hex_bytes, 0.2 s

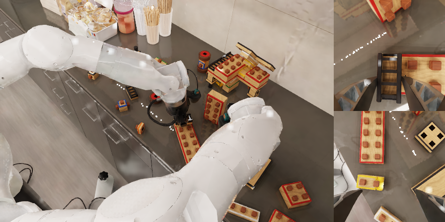R 154 678 370, -6 97 25, 97 0 24, 74. L 53 769 579, 19 97 18, 25 13 -96, 31. Camera 807, 0 78 63, 100 0 0

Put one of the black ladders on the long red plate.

8008008008008008000427E881482E7F67FA7FDFFF
